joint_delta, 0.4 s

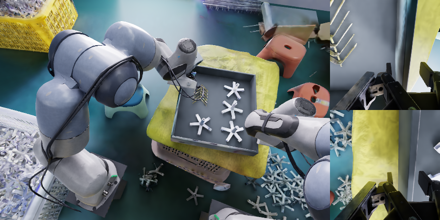R joints 8 3 -10 -154 6 160 -16, 427 -320 443, 5 3 -100, -15 99 2, 46. L joints -16 26 -3 -121 19 157 -43, 596 112 443, 21 4 -98, -14 99 1, 49. Camera 6 3 1322, 40 13 -91, 35 -94 1

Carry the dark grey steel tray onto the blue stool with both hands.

R503519503493516529488501 L488523513505510528482499
